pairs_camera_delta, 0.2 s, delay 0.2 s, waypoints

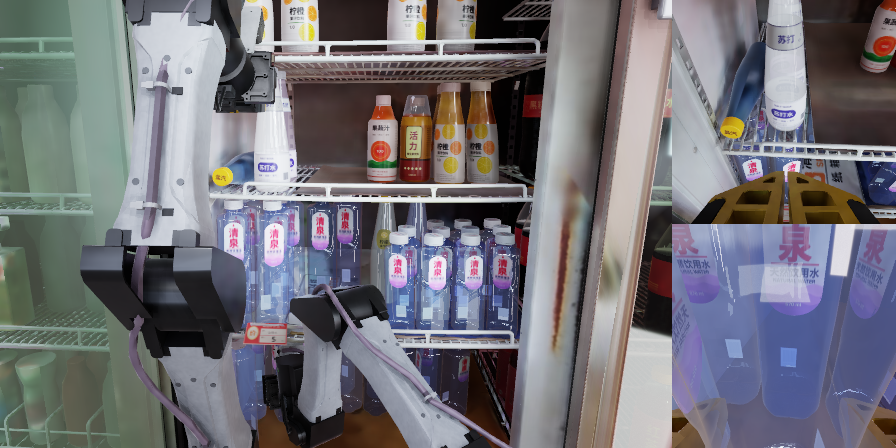R -104 334 1019, -20 -5 98, 98 -7 20, 57. L -119 -162 628, 3 12 99, 100 1 -4, 0. Camera 651, 0 -97 -22

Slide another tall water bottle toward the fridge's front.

R: position x=-1 y=-35 z=-21 rotation rx=+3.6 ry=-11.3 rz=-0.6 grip=-27 | L: position x=+0 y=+0 z=+0 rotation rx=+0.4 ry=+0.3 rz=+0.1
